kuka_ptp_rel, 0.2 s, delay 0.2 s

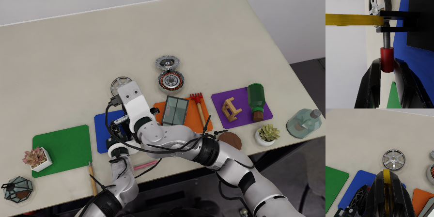R joints -64 -6 42 10 67 36 -53, 398 92 172, 88 33 -36, 35 -94 0, 8. L joints -34 34 -57 4 21 55 11, 402 145 43, 96 9 -28, -27 -8 -96, 16. Camera 68 60 712, 47 -10 -88, -20 -98 0

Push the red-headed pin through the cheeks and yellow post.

R: PTP_REL {A1 0.02, A2 -0.10, A3 0.13, A4 -0.02, A5 -0.19, A6 -0.01, A7 -0.09}
R: GRIP(0.0)
L: PTP_REL {A1 0.69, A2 1.02, A3 0.35, A4 -0.78, A5 -0.12, A6 -0.45, A7 0.17}
L: GRIP(0.0)
